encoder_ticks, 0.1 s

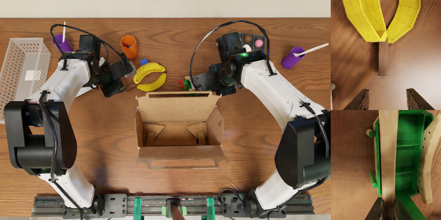R joints 15 107 80 -47 -5 -90, 393 -138 94, 22 14 -96, 94 24 25, 11. L joints -2 112 79 -44 21 58, 404 189 68, 19 -36 -92, -87 -49 1, 36. Camera 61 33 788, 33 -1 -94, 0 -100 1
2218,3268,2961,1509,1993,1024,11,2030,3326,2950,1542,2287,2707,36

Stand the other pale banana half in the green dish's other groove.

2218,3268,2961,1509,1993,1024,0,2029,3327,2952,1549,2288,2706,37
